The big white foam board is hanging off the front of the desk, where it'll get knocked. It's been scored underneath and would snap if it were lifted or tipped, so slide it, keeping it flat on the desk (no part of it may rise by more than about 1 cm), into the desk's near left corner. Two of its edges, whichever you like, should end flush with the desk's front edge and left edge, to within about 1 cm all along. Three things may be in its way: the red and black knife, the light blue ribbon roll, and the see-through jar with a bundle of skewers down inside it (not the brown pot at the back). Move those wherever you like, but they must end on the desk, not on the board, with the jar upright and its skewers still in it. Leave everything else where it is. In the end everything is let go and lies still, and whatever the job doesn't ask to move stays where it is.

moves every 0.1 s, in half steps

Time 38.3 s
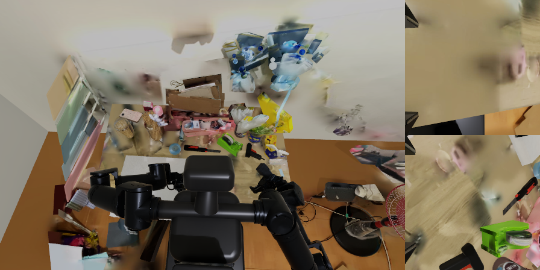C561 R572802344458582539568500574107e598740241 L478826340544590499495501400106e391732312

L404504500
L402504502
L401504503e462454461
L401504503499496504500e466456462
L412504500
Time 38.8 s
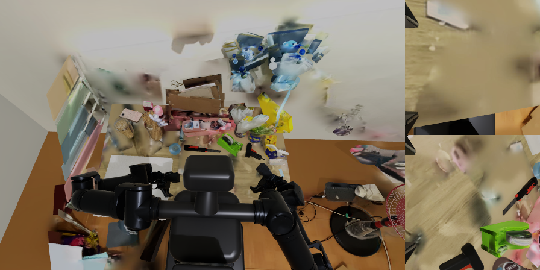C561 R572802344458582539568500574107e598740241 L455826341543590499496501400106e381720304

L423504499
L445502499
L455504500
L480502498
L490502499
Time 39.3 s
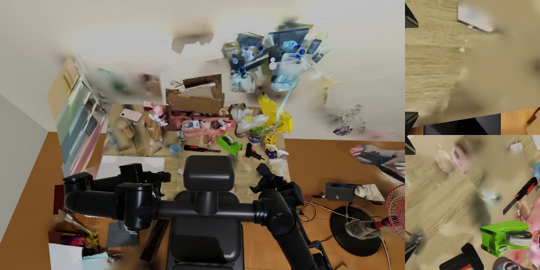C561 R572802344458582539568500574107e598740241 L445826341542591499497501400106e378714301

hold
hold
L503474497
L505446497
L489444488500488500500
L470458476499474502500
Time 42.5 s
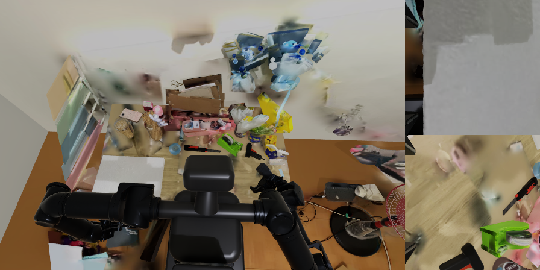C561 R572802344458582539568500574107e598740241 L386830293501597525600500496106e372693287

L502512537
L502500555
L504498565
L503498572
L505498571
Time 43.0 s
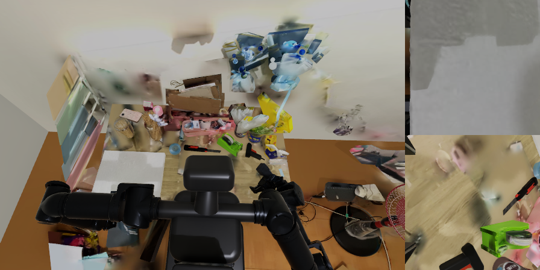C561 R572802344458582539568500574107e598740241 L386831305501597525600500496106e372694288

L505498571
L506498569503498500500
L503498554
L502498537
L500498524
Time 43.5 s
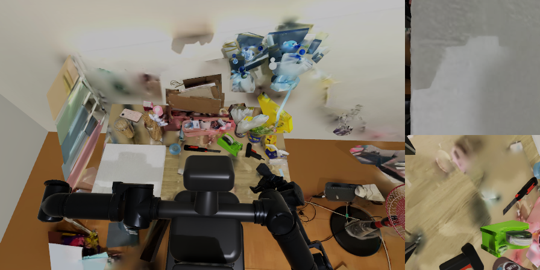C561 R572802344458582539568500574107e598740241 L387831317501597525600500497106e372694290

L501498523
L501500514
L499500507
hold
hold
L500496482
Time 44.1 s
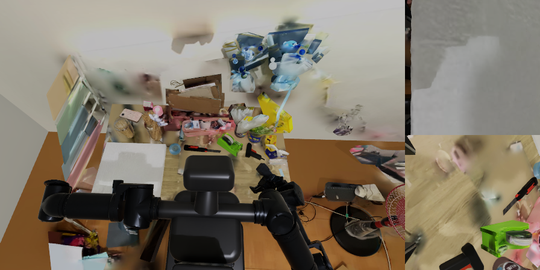C561 R572802344458582539568500574107e598740241 L387830319501596526600500497106e372693290

L497492460
L498468451
L499442456
L500418473
L500408479
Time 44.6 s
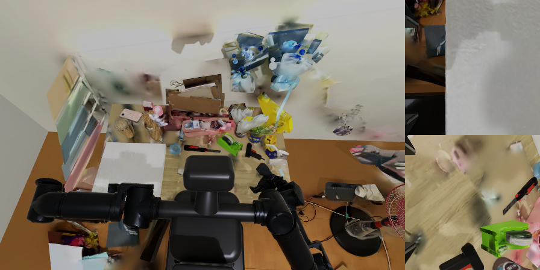C561 R572802344458582539568500574107e598740241 L387817311501597526600500497106e372682287

L499426489
L499446492
L502472494
L501490496
hold
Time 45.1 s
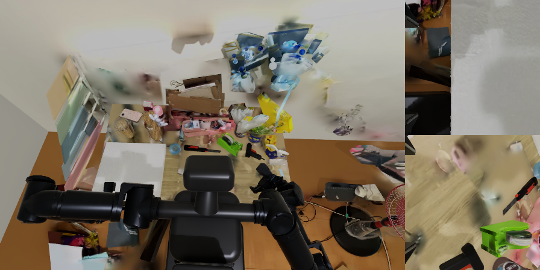C561 R572802344458582539568500574107e598740241 L387808310501597526600500497106e374671286

hold
hold
hold
hold
hold
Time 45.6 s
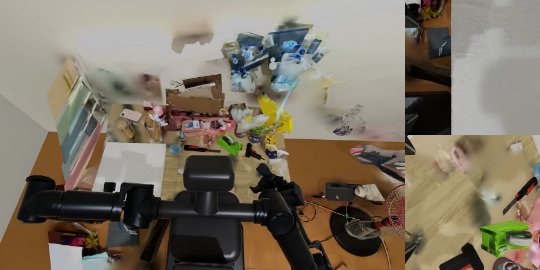C561 R572802344458582539568500574107e598740241 L387808309501597526600500497106e374671286

hold
hold
hold
hold
hold
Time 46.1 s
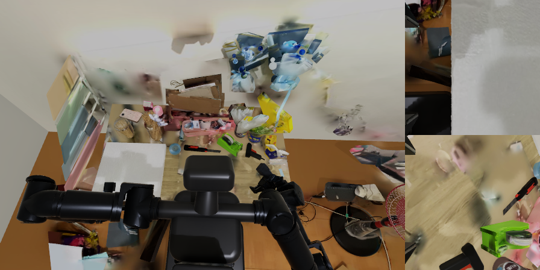C561 R572802344458582539568500574107e598740241 L387808309501597526600500497106e374671286

done
